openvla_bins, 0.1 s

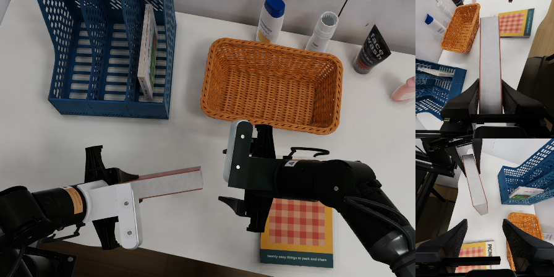R 36 62 713, -63 3 78, 10 -99 11, 70. L -130 88 741, 51 -7 86, 17 99 -2, 34. Camera 937, 0 -31 -95

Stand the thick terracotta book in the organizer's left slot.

136 124 138 121 138 148 161 116 120 128 123 125 104 58
